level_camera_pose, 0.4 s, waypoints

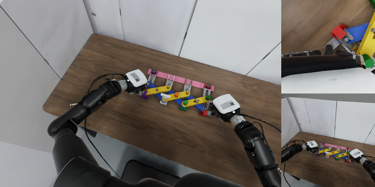R 369 767 275, 0 100 -1, -45 1 89, 33, tips -47 132 169, -43 180 167, -39 122 101, -55 121 97, -76 122 92. L -11 767 395, 2 100 -1, 90 -1 44, 33, tips 29 131 176, 28 180 175, 27 120 107, 46 120 106, 67 124 106. Camera 807, 0 90 44, 100 0 0
R592692319500600499455501589033t500500500i500500500m500500500r500500500l500500500 L497692349502600499590499544033t500500500i500500500m500500500r500500500l500500500

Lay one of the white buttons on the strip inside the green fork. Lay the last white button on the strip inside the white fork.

R598685326480598499464494593042t500501500i500499500 L482684359501599513594494535041t500501500i500499500
